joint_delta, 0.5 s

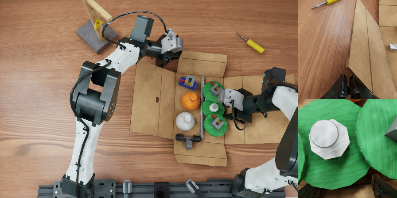R joints -16 100 49 -43 -35 -97, 271 -226 18, 12 59 -80, 98 -19 1, 57. L joints -22 141 102 -13 57 49, 469 -78 53, 2 -89 -46, -100 -1 -2, 0. Camera 20 2 890, 32 4 -95, -1 -100 -5

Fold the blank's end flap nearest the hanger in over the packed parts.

R497505500502526500499 L479517619407500473500
